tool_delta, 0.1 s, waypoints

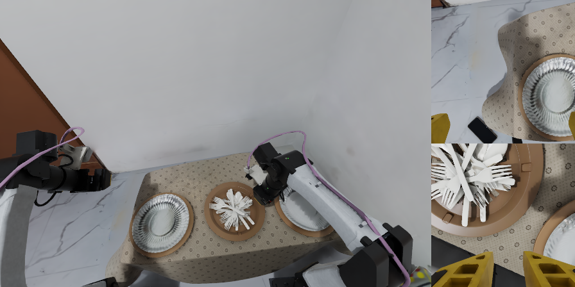R 165 622 319, -6 99 14, 79 -4 61, 23. L -403 492 305, -4 88 46, 100 1 8, 94. Camera 795, -1 73 69, 100 2 0

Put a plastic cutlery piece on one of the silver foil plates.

R509467535503489481499
